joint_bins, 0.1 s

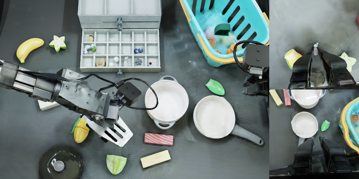R joints -6 -51 59 -2 54 4, 23 -273 147, 7 45 -89, 99 -16 0, 11. L joints -7 22 14 1 56 -58, -54 74 16, 1 2 -100, -65 -76 -2, 11. Camera -254 -2 850, 36 -1 -93, 0 -100 1

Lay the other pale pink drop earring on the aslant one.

128 128 128 128 128 128 42 128 127 127 128 130 128 0
